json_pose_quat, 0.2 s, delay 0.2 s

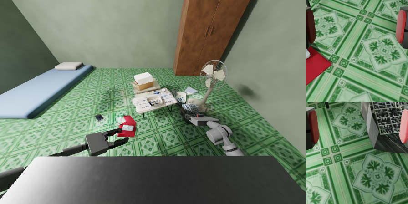R 692 -423 151, 73 -3 -68, -2 -100 2, 106. L 497 291 121, 53 -62 -58, -75 -66 2, 106. Base. Camera 134 -1 923, 71 1 -70, 0 -100 -1
{"right": {"position": [0.692, -0.423, 0.151], "rotation": [0.012, 0.917, -0.005, 0.398], "gripper": 0.106}, "left": {"position": [0.497, 0.291, 0.121], "rotation": [0.196, 0.811, -0.363, 0.416], "gripper": 0.106}, "base": [0.000, 0.000, 0.000]}

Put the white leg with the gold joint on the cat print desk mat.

{"right": {"rotation": [0.013, 0.917, -0.005, 0.399]}, "left": {"position": [0.497, 0.291, 0.120]}, "base": [0.020, -0.005, -0.009]}
